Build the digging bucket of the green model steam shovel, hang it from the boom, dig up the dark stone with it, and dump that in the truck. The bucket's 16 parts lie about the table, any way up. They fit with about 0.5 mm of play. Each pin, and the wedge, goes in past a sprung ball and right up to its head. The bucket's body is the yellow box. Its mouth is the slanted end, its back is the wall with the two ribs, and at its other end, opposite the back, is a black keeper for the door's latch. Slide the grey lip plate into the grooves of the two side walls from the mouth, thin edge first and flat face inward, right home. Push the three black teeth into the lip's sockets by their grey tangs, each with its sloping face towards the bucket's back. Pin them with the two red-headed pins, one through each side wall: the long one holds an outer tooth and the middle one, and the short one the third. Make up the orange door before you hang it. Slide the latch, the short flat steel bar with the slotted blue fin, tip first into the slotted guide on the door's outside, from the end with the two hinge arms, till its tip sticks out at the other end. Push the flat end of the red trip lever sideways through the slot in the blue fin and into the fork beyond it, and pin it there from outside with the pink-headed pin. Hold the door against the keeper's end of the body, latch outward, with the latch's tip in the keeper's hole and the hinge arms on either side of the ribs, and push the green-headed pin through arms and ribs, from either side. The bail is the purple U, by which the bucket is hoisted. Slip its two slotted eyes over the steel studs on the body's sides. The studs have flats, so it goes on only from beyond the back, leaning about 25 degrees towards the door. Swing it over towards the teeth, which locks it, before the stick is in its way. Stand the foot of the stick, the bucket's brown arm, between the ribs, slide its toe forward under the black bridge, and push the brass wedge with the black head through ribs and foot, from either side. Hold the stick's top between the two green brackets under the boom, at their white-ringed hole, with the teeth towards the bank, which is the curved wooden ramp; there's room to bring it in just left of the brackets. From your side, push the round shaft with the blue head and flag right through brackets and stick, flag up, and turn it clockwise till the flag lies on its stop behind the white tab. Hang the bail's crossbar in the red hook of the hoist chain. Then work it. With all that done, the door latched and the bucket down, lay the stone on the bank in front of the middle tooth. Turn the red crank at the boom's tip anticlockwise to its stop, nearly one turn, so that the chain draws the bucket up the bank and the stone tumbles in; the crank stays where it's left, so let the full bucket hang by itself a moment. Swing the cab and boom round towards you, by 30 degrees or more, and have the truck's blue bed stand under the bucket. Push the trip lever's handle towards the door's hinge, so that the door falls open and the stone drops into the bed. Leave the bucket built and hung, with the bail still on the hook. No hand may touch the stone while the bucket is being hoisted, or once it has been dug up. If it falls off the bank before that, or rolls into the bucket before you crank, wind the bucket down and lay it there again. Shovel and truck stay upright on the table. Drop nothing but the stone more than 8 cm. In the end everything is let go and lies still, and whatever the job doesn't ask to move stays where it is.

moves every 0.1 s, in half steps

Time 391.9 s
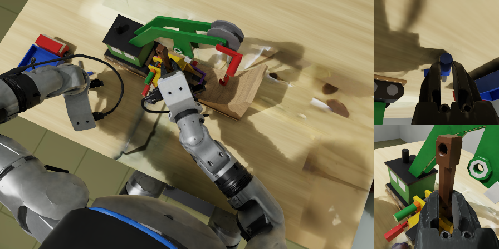C577 R489646319469517594593486533015e534635240 L437675317483594531404492473014e424602278

hold
L504470498500502494490
L507440497498504490490
L524430490498510475490
L541440483495516463490
L545448479495518457490
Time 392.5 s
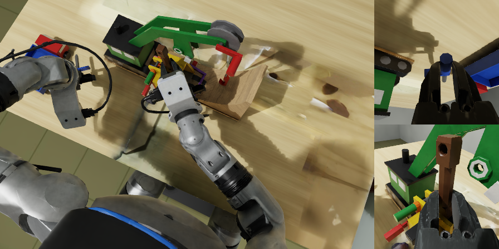C577 R489646319469517594593486533015e534635240 L439664316497595531403505478014e421595273

L549448482496518454490
L549448482496518454490
L547446483498518453490
L548446484498518453490
L544446486498516453490
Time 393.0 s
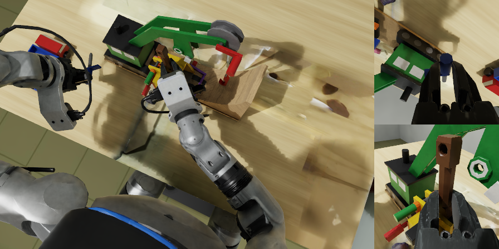C577 R489646319469517594593486533015e534635240 L448653312533591527407536490014e418591267

L547450487498518453490
L545450488498516453490
L547454489499516455490
L548456491497516456490
L549460493499516455490
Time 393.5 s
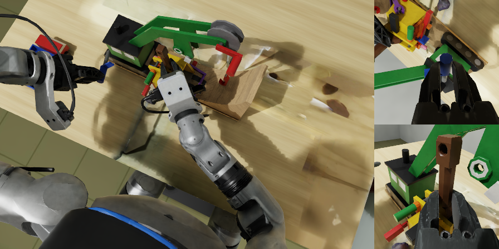C577 R489646319469517594593486533015e534635240 L458644310564575519424565500014e418590267

L552462494498516453490
L552464494499516455490
L553468491497516456490
L533478495498510470490
L529480497497508473490
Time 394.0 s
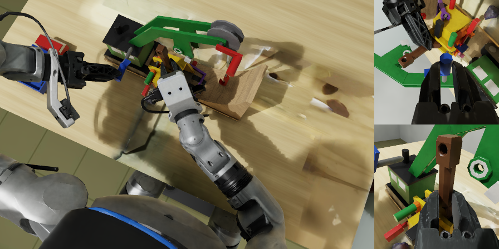C577 R489646319469517594593486533015e534635240 L468638308584553510446584506014e420593271

L529480497497508473490
L533482495497508473490
L519486499499504483490
L515486500500504485490
L515488500500504485490
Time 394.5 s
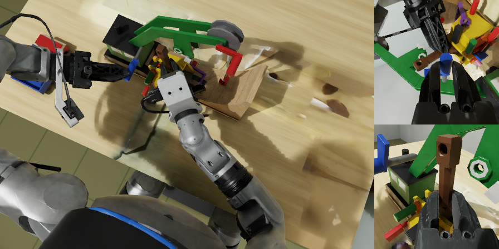C577 R489646319469517594593486533015e534635240 L473636307591540504459591508014e421595273

L517488499499504483490
L515486500499504483490
L516486502500504485490
L515488500498504486490
L513488501499502487490
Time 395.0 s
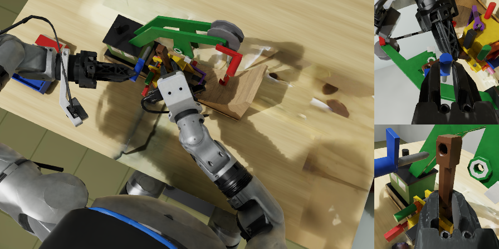C577 R489646319469517594593486533015e534635240 L476635307595531500469595508014e422596275

L507490501501500491490
L503492503
L502494504
L501494502
L501494502
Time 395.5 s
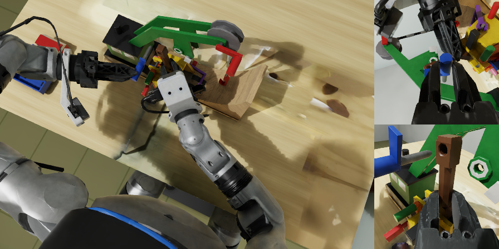C577 R489646319469517594593486533015e534635240 L476634307596529500471595509014e422597275

L501494502
L501494502
L502494504
L501494502
L501494502
L501494502
L503494501
L501494502
L502494504
L502494504
L503494501
L501494502
L503494501
L501494502
L501494502
L502494504
L502494504
L501494502
L503494501
L503494501
R499508509502500504490 L501494502
R501516517505500507490 L502494504
R506518524505500507490 L502494504
R513514527504502505490 L502494504
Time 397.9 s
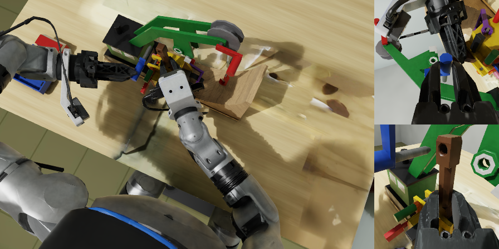C577 R489649322468515594594489533015e532635241 L476634307596529500471595509014e422597275

R512506519 L503494501
R511500517 L503494501
R511496515 L503494501
R511496517 L501494502
R509496516 L501494502
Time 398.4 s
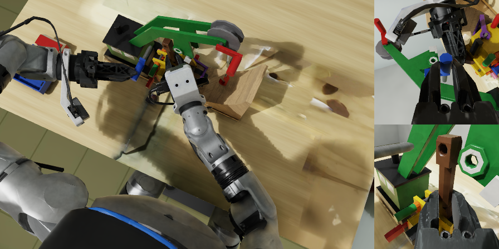C577 R491650325469514594594489532015e531634243 L476634307596529500471595509014e422597275

R509498516 L501494502
R509498516 L501494502
R510498513 L501494502
R506498508 L501494502
R502496504 L501496502
